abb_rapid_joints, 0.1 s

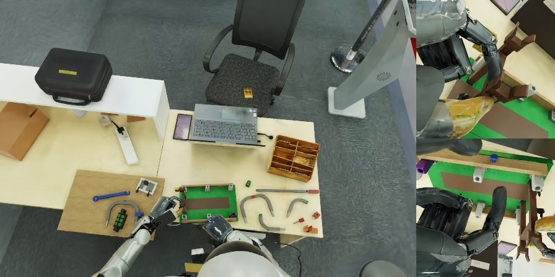R joints -17 -3 51 -106 65 33 14, 244 56 151, 1 42 -91, 71 63 30, 36, tips 26 106 127, 18 148 136, 2 107 74, -19 110 78, -39 109 74. L joints -13 23 -33 -84 -4 5 -16, 358 150 133, 10 -90 -42, -99 -10 0, 10, tips 56 -119 110, 55 -136 127, 28 -105 68, 7 -114 72, -12 -119 68. Camera 74 43 1320, 46 1 -89, 5 -100 1
T_ROB_R: MoveAbsJ [-16.5,-2.9,51.0,-105.9,64.5,32.8,14.3], vmax, fine, tool0;
T_ROB_R: g_MoveTo 35.9;
T_ROB_R: Set_thumb [26.4,106.4,127.4];
T_ROB_R: Set_index [18.2,148.5,136.5];
T_ROB_R: Set_middle [2.0,107.1,74.0];
T_ROB_R: Set_ring [-19.5,110.0,77.7];
T_ROB_R: Set_little [-39.5,108.6,74.2];
T_ROB_L: MoveAbsJ [-13.2,23.4,-32.6,-84.3,-4.4,4.9,-15.6], vmax, fine, tool0;
T_ROB_L: g_MoveTo 10.0;
T_ROB_L: Set_thumb [55.7,-118.6,109.6];
T_ROB_L: Set_index [55.0,-136.2,126.8];
T_ROB_L: Set_middle [28.4,-105.2,67.6];
T_ROB_L: Set_ring [7.3,-114.3,72.0];
T_ROB_L: Set_little [-12.4,-119.5,68.1];

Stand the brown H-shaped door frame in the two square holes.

T_ROB_R: g_MoveTo 40.4;
T_ROB_R: Set_thumb [26.5,106.9,127.1];
T_ROB_R: Set_index [18.2,148.3,136.5];
T_ROB_L: MoveAbsJ [-13.6,22.9,-32.9,-82.5,-4.7,5.1,-16.8], vmax, fine, tool0;
T_ROB_L: g_MoveTo 0.0;
T_ROB_L: Set_thumb [55.7,-118.5,109.7];
T_ROB_L: Set_index [55.0,-136.0,126.7];
T_ROB_L: Set_ring [7.3,-114.3,71.9];
